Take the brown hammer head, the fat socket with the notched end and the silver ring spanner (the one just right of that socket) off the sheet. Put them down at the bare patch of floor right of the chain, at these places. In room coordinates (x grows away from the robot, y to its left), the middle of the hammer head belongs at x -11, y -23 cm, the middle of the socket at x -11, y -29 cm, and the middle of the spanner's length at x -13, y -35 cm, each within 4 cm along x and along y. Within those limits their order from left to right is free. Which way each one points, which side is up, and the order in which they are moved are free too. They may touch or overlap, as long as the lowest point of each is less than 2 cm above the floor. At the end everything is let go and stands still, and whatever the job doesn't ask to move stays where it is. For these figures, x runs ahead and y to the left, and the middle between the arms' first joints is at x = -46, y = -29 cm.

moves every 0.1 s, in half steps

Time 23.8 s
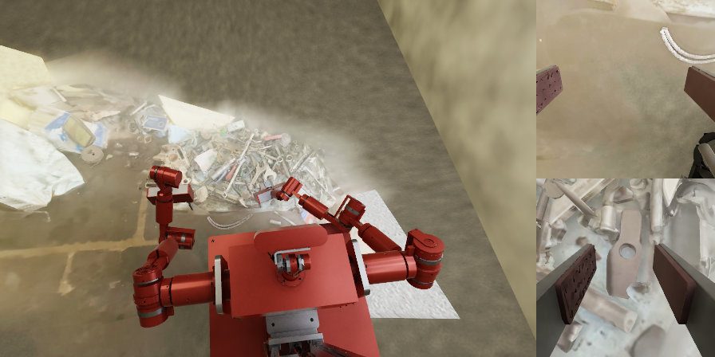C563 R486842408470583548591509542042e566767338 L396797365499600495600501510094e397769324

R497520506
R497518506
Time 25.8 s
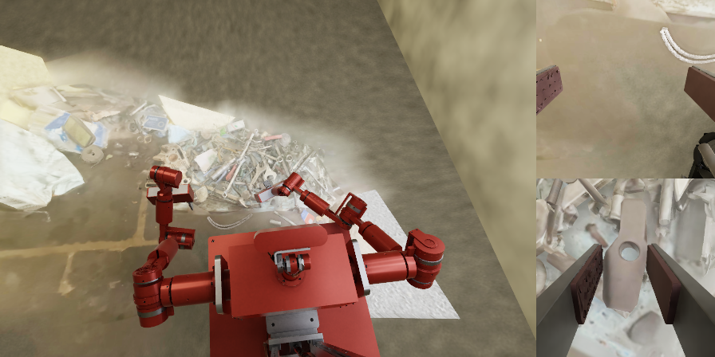C563 R486840406469586539586509550032e567765341 L396797365499600495600501510094e397769324

R500498500
hold
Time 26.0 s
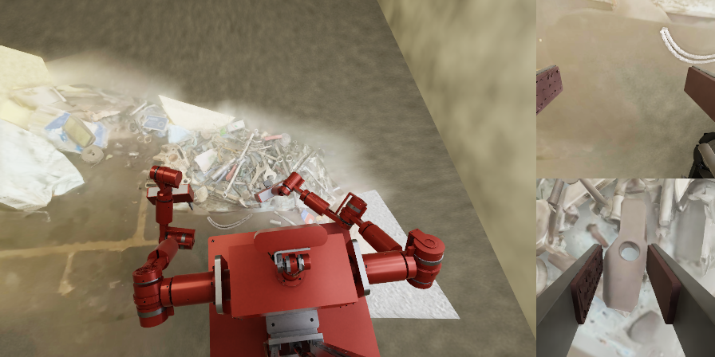C563 R486840406469587539586509550032e567765341 L396797365499600495600501510094e397769324

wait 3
R497498494500496500490e504500502
R485494470498480498490e513502506
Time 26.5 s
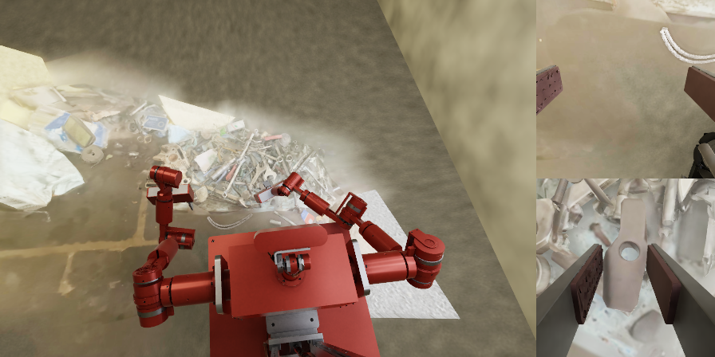C563 R485839405468587539586509551032e567765341 L396797365499600495600501510094e397769324

R477490439496460496490e521504510
R476492409497444494490e533508514
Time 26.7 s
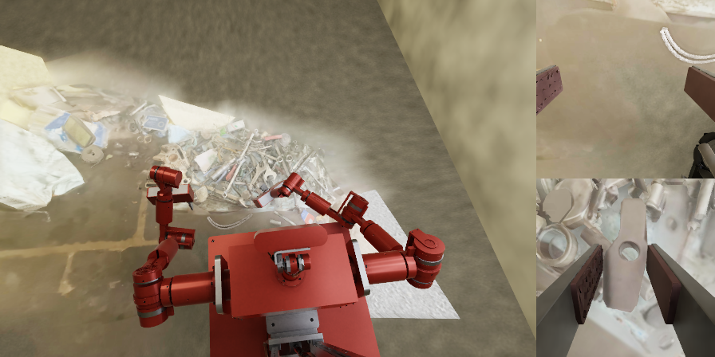C563 R482838399464587533577508563032e569765342 L396797365499600495600501510094e397769324

R483500379495434491490e536508516
R495508363493432491490e536506516
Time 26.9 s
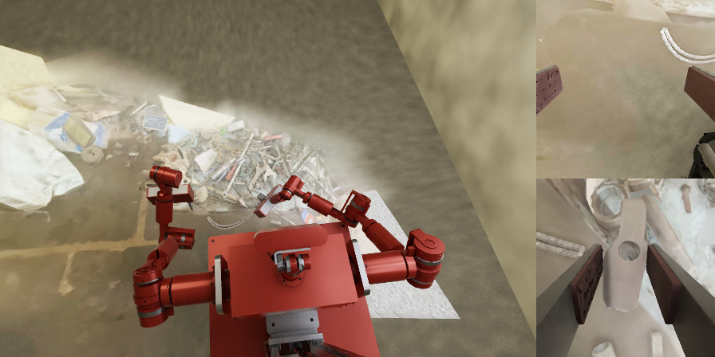C563 R480838386460589521558507581032e573766344 L396797365499600495600501510094e397769324

R509512362491436493490e535504514
R519512381491446493490e529504511
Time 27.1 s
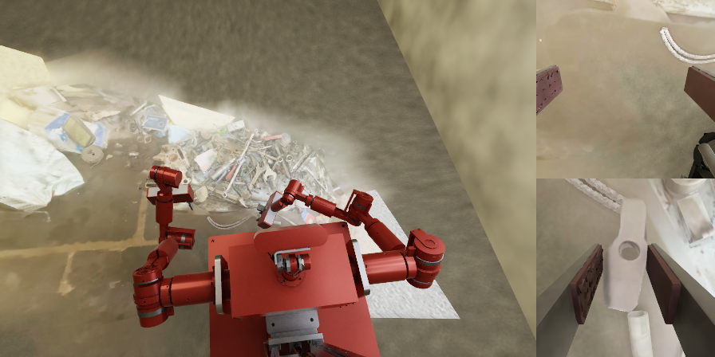C563 R481839367459591505532509594032e577767345 L396797365499600495600501510094e397769324

R516508427494468495490e515502506
R507502475498490500490e506500503
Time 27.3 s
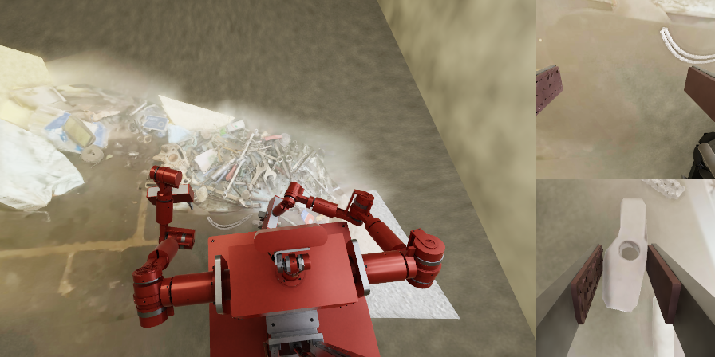C563 R482840361460592500523510597032e579767346 L396797365499600495600501510094e397769324

R502500496
hold
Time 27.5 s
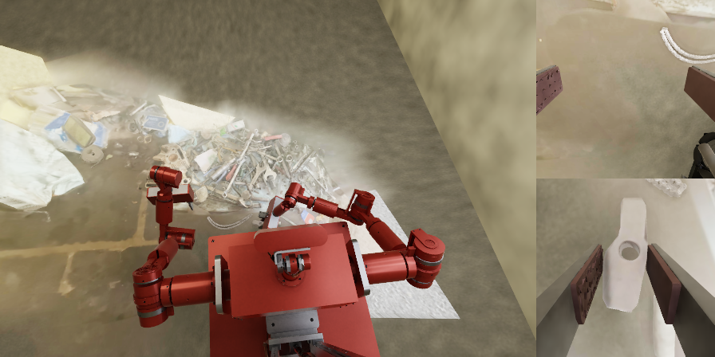C563 R483840361460592500523510597032e579767346 L396797365499600495600501510094e397769324

hold
hold
R500510500
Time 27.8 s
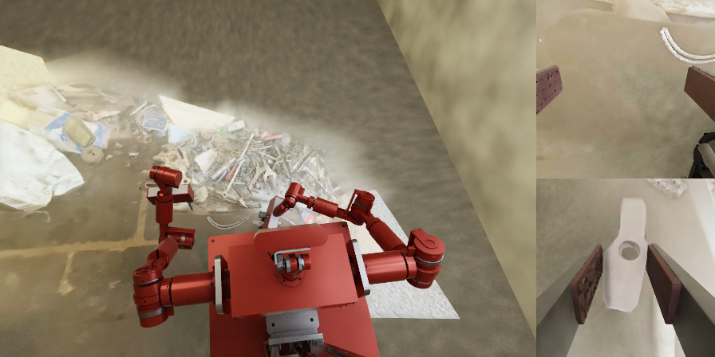C563 R482840361459591500523510597032e579767346 L396797365499600495600501510094e397769324

R500520500
R500522500
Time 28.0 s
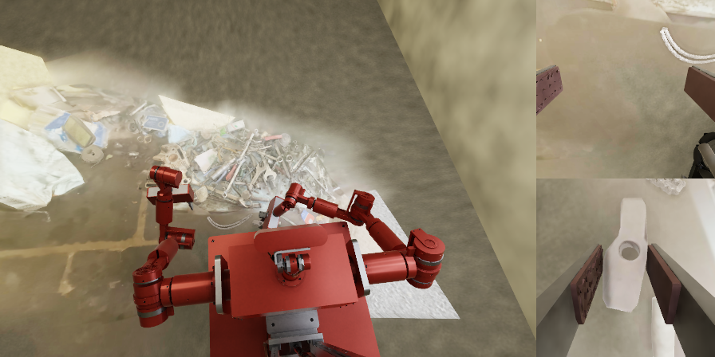C563 R483842362459591501524510597032e579768345 L396797365499600495600501510094e397769324

R500522500e488524466
R500518498e486528462
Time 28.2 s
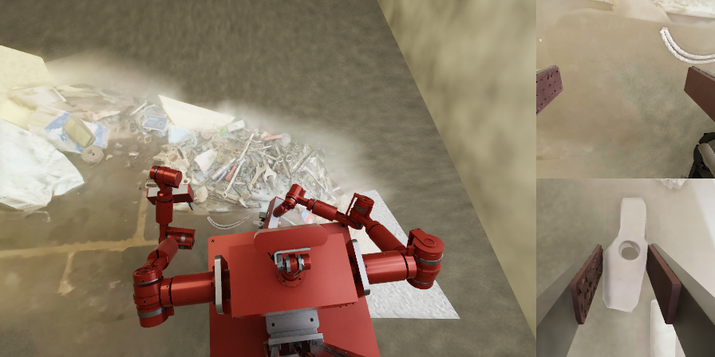C563 R483844362459591501523510597032e578770342 L396797365499600495600501510094e397769324

R498514496
R500508500e494502495 Le500500500
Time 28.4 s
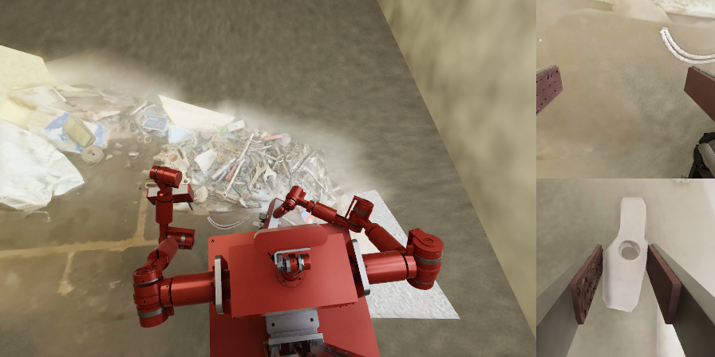C563 R482846361459591500523510597032e578771340 L396797365499600495600501510094e397769324

R500506500
R500506500
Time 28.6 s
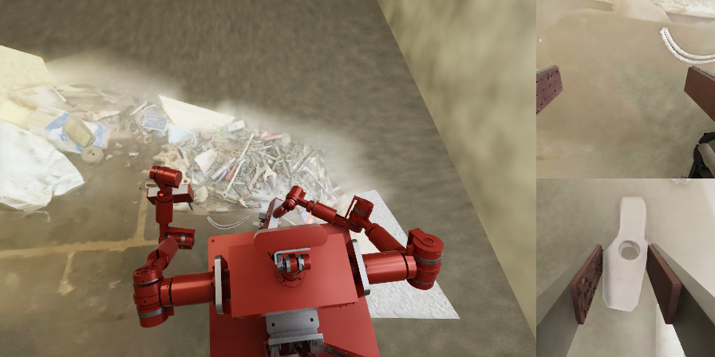C563 R482846361459591500523510597032e578771340 L396797365499600495600501510094e397769324

R500504500498500498514
R500502500500500498512
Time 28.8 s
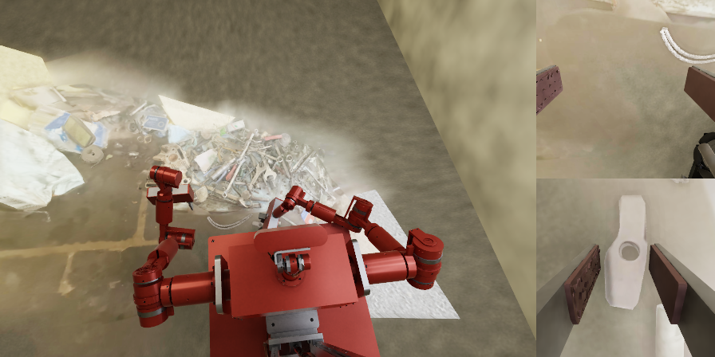C563 R482846362459591500524511597036e577771340 L396797365499600495600501510094e397769324

R500500500500500500507
hold
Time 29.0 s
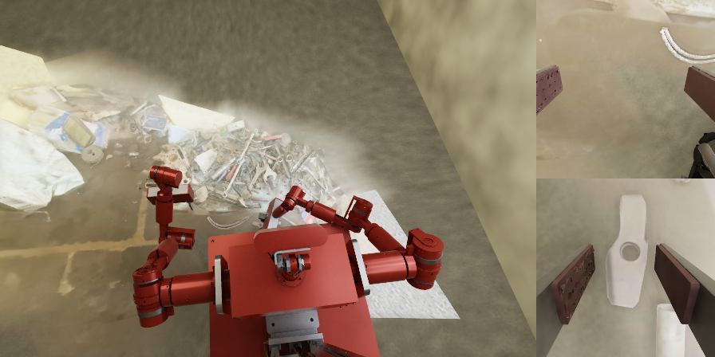C563 R482846361460592500524510597045e577771340 L396797365499600495600501510094e397769324

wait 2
R500488500
R502478500
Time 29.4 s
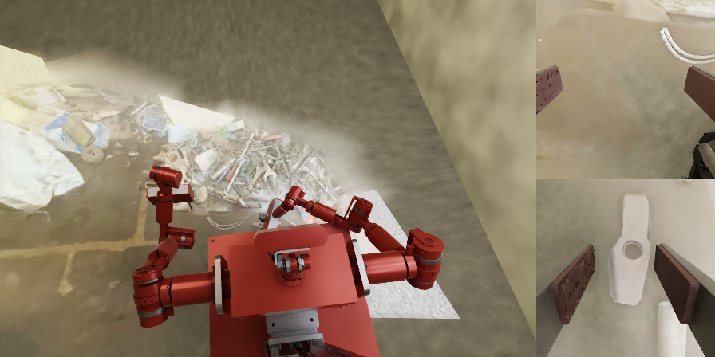C563 R482845361460592500523511597044e577771340 L396797365499600495600501510094e397769324

R502474500
R502474500e494512481
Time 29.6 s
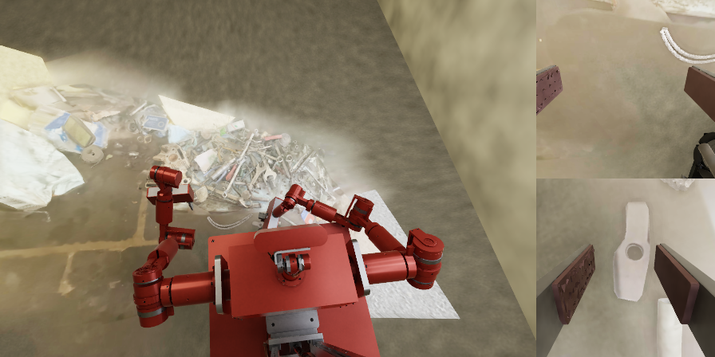C563 R482842361460592500523510597044e577771340 L396797365499600495600501510094e397769324

R502474500e493516475
R502476498
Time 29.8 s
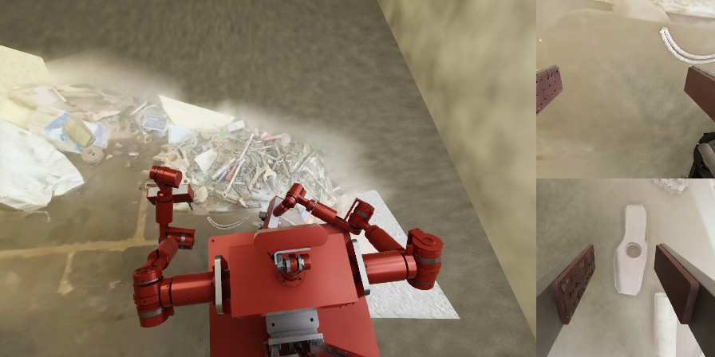C563 R483839361460592499523511597044e577773338 L396797365499600495600501510094e397769324

R502476498
R504476498
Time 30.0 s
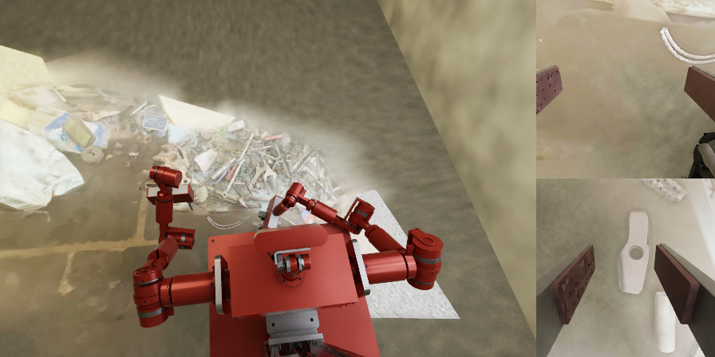C563 R482837360460591499523511597044e577772338 L396797365499600495600501510094e397769324

R506474499
R506474499
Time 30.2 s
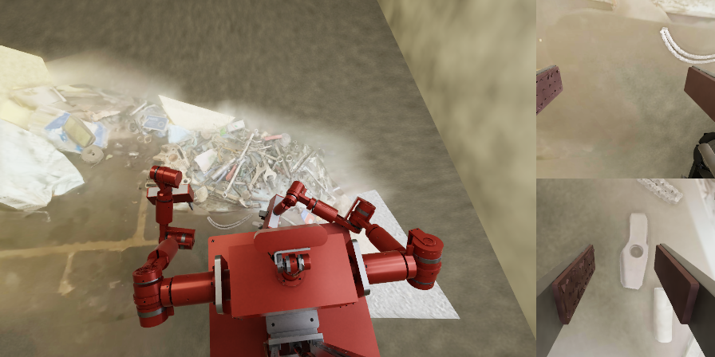C563 R483834360460592499523511597044e578772339 L396797365499600495600501510094e397769324

R502486500e499504494
Re495506489
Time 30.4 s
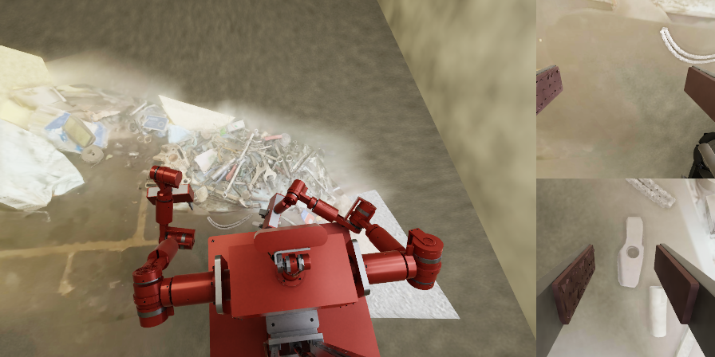C563 R483832361459591500523510597044e578772339 L396797365499600495600501510094e397769324

hold
hold
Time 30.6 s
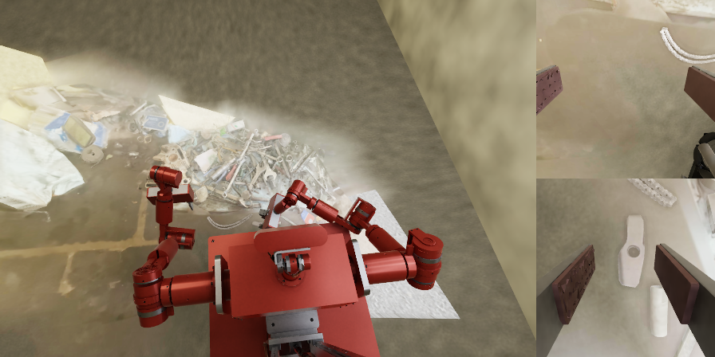C563 R484832361460591500523511597044e577772339 L396797365499600495600501510094e397769324

hold
hold
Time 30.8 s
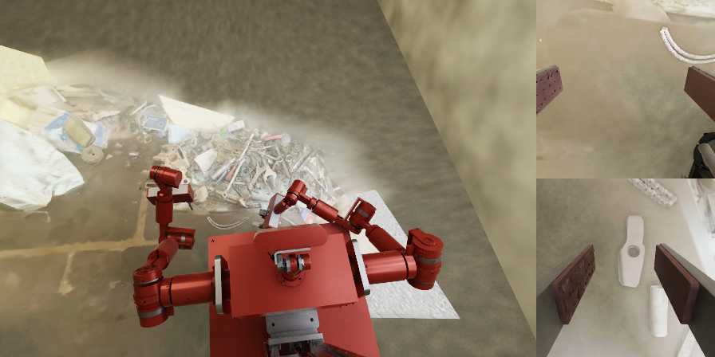C563 R484832361460591500523511597044e577772339 L396797365499600495600501510094e397769324

hold
hold
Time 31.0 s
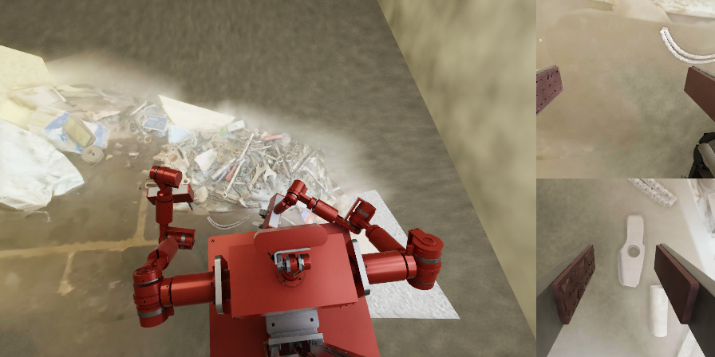C563 R484832361460591500523511597044e577772339 L396797365499600495600501510094e397769324

hold
hold
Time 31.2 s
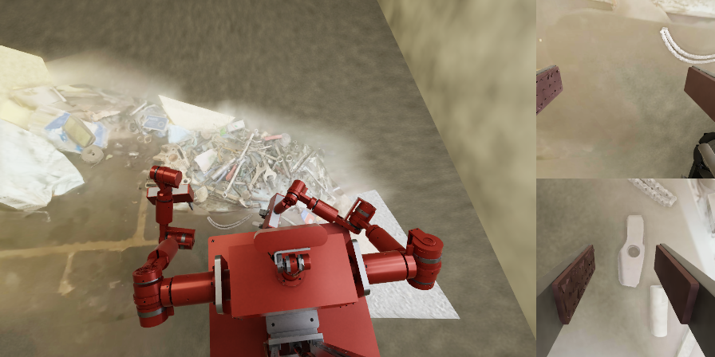C563 R484832361460591500523511597044e577772339 L396797365499600495600501510094e397769324

hold
hold
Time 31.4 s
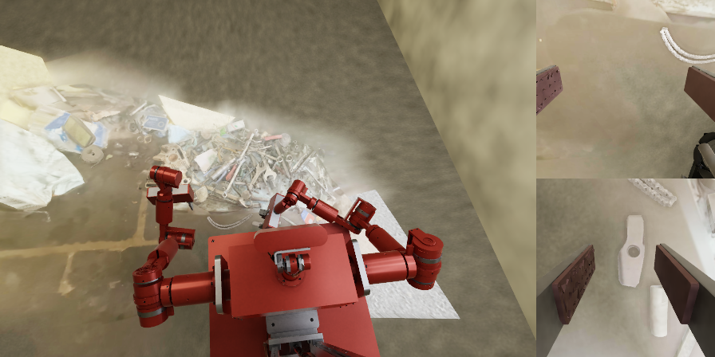C563 R484832361460591500523511597044e577772339 L396797365499600495600501510094e397769324

hold
hold
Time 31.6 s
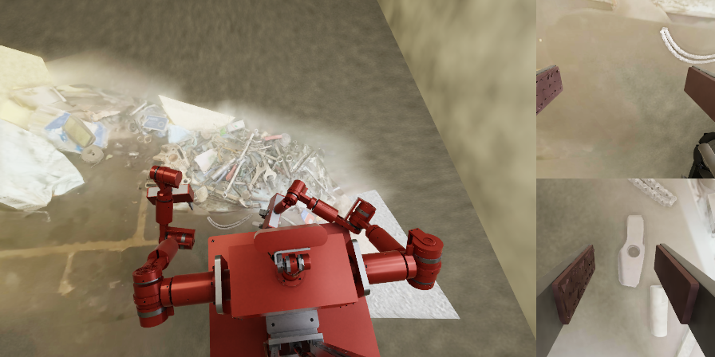C563 R484832361460591500523511597044e577772339 L396797365499600495600501510094e397769324

done
